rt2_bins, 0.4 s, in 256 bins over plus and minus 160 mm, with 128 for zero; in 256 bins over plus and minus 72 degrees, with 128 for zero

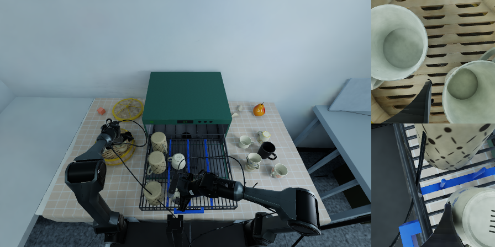R 116 38 153, 11 48 -87, 97 -23 0, 57. L 398 374 88, 30 17 -94, 49 -87 0, 85. Camera -97 12 897, 62 0 -78, 2 -100 2

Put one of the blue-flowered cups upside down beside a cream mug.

0 128 128 128 128 128 128 140 128 128 128 128 128 128 33
